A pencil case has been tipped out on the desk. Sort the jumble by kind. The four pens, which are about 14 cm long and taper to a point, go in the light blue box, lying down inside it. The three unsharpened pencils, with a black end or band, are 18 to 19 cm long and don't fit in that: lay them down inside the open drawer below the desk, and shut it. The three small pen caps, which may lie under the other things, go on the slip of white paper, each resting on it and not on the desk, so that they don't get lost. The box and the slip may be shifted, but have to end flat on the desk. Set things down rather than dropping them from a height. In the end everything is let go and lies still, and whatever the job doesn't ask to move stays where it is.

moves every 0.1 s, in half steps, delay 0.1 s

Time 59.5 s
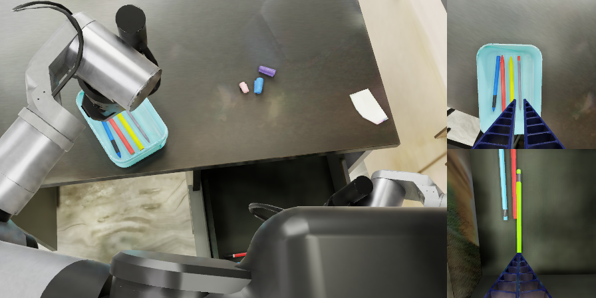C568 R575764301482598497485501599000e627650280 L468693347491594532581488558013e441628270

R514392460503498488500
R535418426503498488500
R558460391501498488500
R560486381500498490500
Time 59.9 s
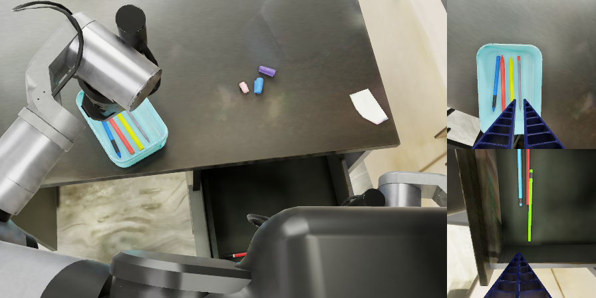C568 R580745292492600500485499599000e639645279 L468693347491594532581488558013e441628270

R562504383499500489500
R557510395499500489500e530504429
R538532429498500493500e511510445
R521552456
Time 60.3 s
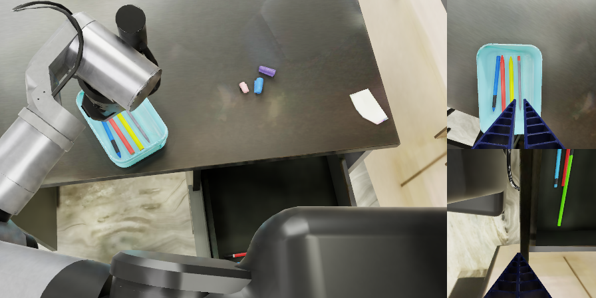C568 R592746272499600500484500599000e646646267 L468693347491594532581488558013e441628270

R511564488
R508568492
R504556499
R507542498
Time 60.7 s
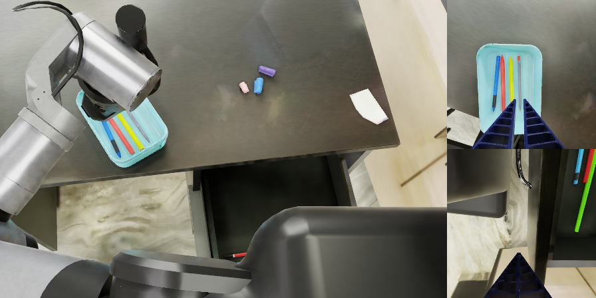C568 R593759269499600500485500599000e643649264 L468693347491594532581488558013e441628270

R505522497
R503508497
R501502496
R501500496
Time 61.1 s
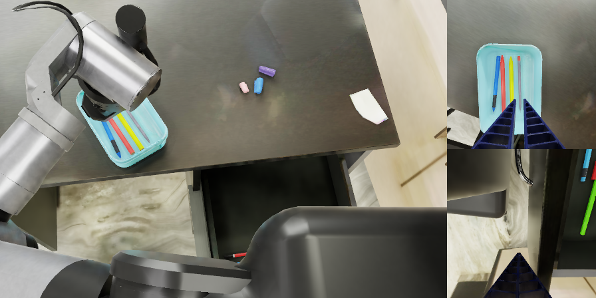C568 R594763269500600500485500599000e640650263 L468693347491594532581488558013e441628270

R501500496
R501500496
hold
hold
hold
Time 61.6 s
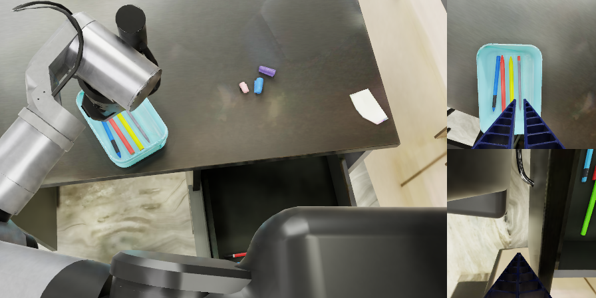C568 R594763269500600500485500599000e640650263 L468693347491594532581488558013e441628270

hold
R498500510
R497500520
R496500534504500499500
R494500542508500500500
R490500567520500503500
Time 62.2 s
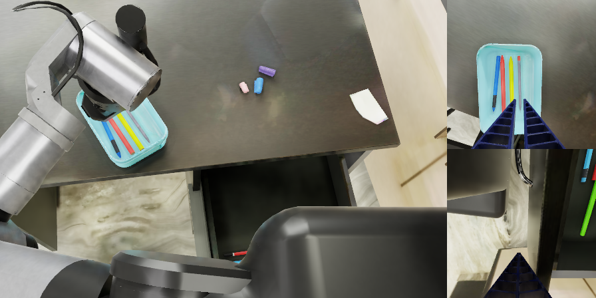C568 R593763272500600501484499599000e640650264 L468693347491594532581488558013e441628270

R487500587530500505500
R484500597535502507500
R485500593535502507500
R485500593533502506500
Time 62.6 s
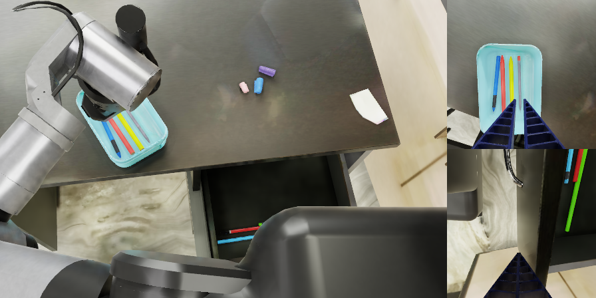C568 R591763288497598521484479596000e638651264 L468693347491594532581488558013e441628270

R487500594534502504500
R487500596536500505500
R487500594535500507500
R490500592533502506500
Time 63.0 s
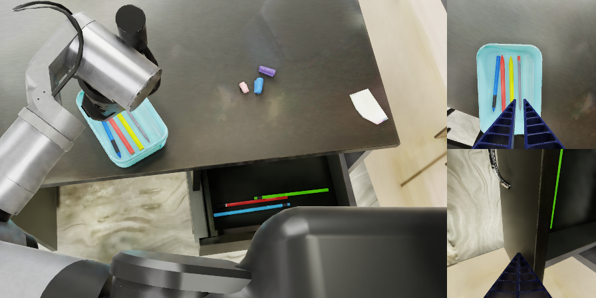C568 R587763307492589545485455588000e634654263 L468693347491594532581488558013e441628270

R490500592534502504500e453520488
R491500588532502504500e449520491
R493500579530502503500
R499502562516502500500
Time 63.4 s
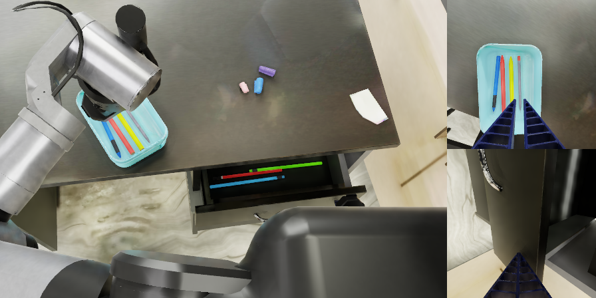C568 R584763324489575565488434574000e626657261 L468693347491594532581488558013e441628270

R500502551
R500494543
R497490536
R497492528
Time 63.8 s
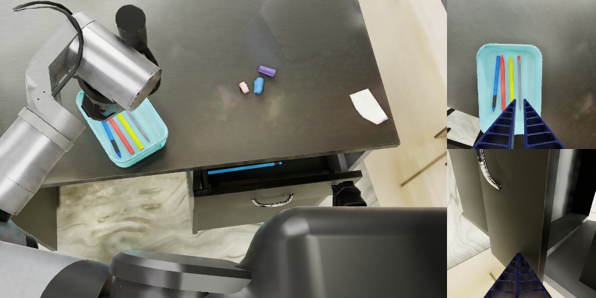C568 R583763333489573568488431572000e620658264 L468693347491594532581488558013e441628270

R498490524
R500492516
R499492512
R499492512
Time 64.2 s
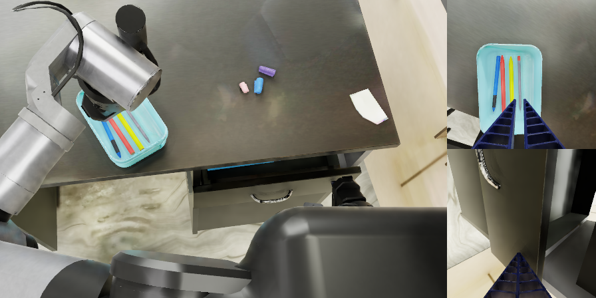C568 R583762335490573568488432572000e620658266 L468693347491594532581488558013e441628270

R499494512
R499494512
R499494512
R499494512
R499494512
R499494512
R499494512
R499494512
R499494512
R499494512
R501488496496500501500
R504484483488500499500
R506468458470502497500
